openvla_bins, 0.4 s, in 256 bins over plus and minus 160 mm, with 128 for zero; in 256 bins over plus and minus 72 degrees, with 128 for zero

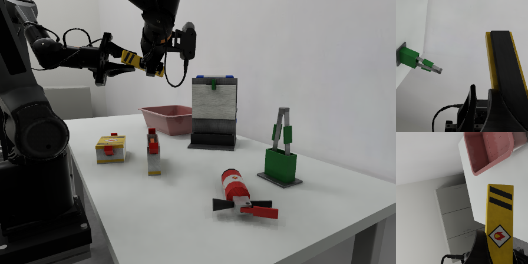R -119 -189 680, -24 16 96, -7 98 -18, 55. L -182 -190 711, 100 9 3, 8 -98 18, 31. Camera 243, 0 -97 -22

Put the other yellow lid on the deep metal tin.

128 128 128 128 128 128 139 128 128 128 128 128 128 0
